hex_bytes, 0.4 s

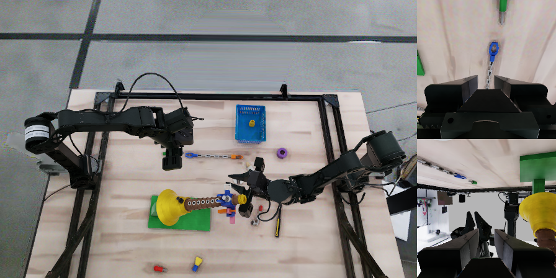R 72 928 276, -90 26 34, -36 0 -93, 20. L -94 927 386, 34 94 6, -6 -4 100, 22. Camera 1045, 0 91 42, 100 0 0

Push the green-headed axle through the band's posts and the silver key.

800800800800800800BEFBBC91595884D8D1781B4E
